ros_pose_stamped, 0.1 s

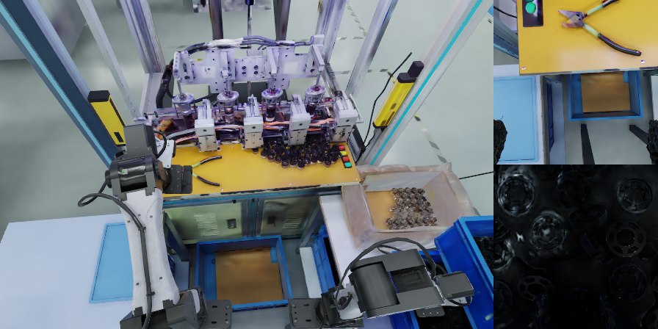R 31 -495 101, 2 -48 -88, -100 -1 -1, 35. L 276 239 404, 48 2 -88, 1 -100 -2, 94. Camera -96 46 1015, 57 -1 -82, -2 -100 0
right_pose: {position: {x: 0.0307, y: -0.4948, z: 0.1008}, orientation: {x: 0.689, y: -0.681, z: 0.180, w: 0.170}}
right_gripper: {position: 0.0350}
left_pose: {position: {x: 0.2761, y: 0.2392, z: 0.4038}, orientation: {x: -0.969, y: -0.003, z: -0.245, w: 0.009}}
left_gripper: {position: 0.0940}

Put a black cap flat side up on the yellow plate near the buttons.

right_pose: {position: {x: 0.0292, y: -0.4917, z: 0.0987}, orientation: {x: 0.689, y: -0.684, z: 0.173, w: 0.167}}
right_gripper: {position: 0.0345}
